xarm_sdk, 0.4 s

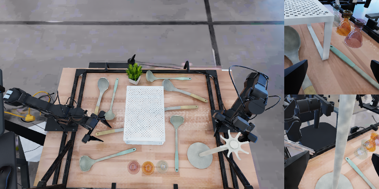R -150 -344 264, -74 56 -37, 60 80 1, 80. L -96 217 115, -42 -83 -38, -91 41 10, 80. Camera -283 4 1034, 42 2 -91, 1 -100 -1
right.set_servo_cartesian([-150.3, -343.8, 264.5, 179.1, -68.3, 144.1])
right.set_gripper_position(850)
left.set_servo_cartesian([-95.6, 217.3, 115.4, 165.4, -67.1, -100.9])
left.set_gripper_position(850)

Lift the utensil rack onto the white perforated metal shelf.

right.set_servo_cartesian([-174.3, -322.5, 253.8, 184.1, -67.6, 139.0])
right.set_gripper_position(662)
